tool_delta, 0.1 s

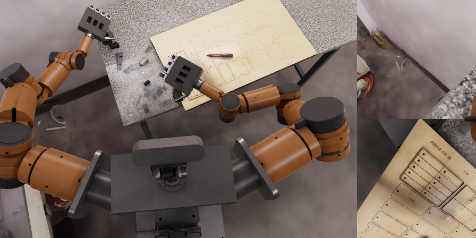R -37 1157 548, 2 99 13, 35 11 -93, 48, tips -96 -75 148, -102 -123 151, -78 -140 150, -37 -90 44, -19 -109 35. L -432 1249 901, -31 95 10, -32 -20 93, 43, tips -91 79 144, -99 119 148, -74 136 149, -37 91 42, -19 109 34. Camera 1264, -1 95 31, 100 1 0

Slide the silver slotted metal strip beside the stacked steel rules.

R500500500500500500499m500500500r500500500l500500500 L488502497500500500499t500500500i500500500m500500499r500500500l500500500
